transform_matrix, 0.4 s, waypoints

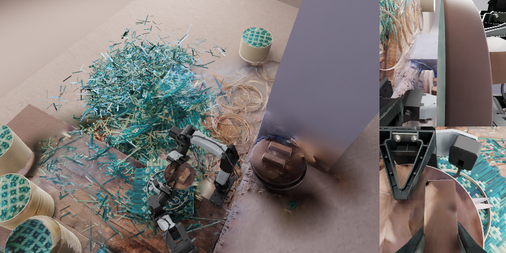R 258 -117 311, 7 74 -67, 100 -6 3, 25. L 221 -63 267, -8 -100 -2, 2 -2 100, 64. Camera -146 426 1751, 27 -47 -84, -87 -49 0
right matrix: 0.025 0.998 0.065 0.258 0.672 -0.065 0.738 -0.117 0.741 0.026 -0.672 0.311; gripper: 0.025
left matrix: 0.997 0.015 -0.082 0.221 -0.081 -0.019 -0.997 -0.063 -0.017 1.000 -0.017 0.267; gripper: 0.064

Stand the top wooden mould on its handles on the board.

right matrix: 0.025 0.998 0.065 0.258 0.672 -0.065 0.738 -0.117 0.741 0.026 -0.672 0.310; gripper: 0.000
left matrix: 0.998 0.003 -0.070 0.227 -0.070 -0.011 -0.997 -0.065 -0.004 1.000 -0.011 0.274; gripper: 0.063
